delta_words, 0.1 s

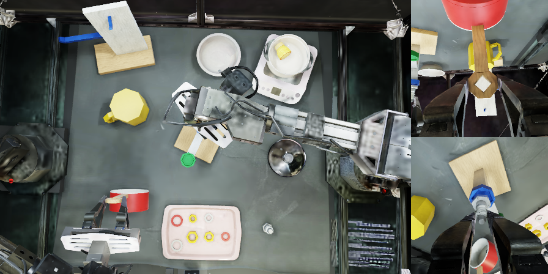R -2 672 88, -1 100 0, 69 1 -72, 14. L -201 670 -90, 0 76 65, -100 -1 2, 36. Camera 860, 1 100 9, 100 -1 0

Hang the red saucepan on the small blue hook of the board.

R right 2 up 1 near 1 close 14 L right 0 tipaway 0 close 36
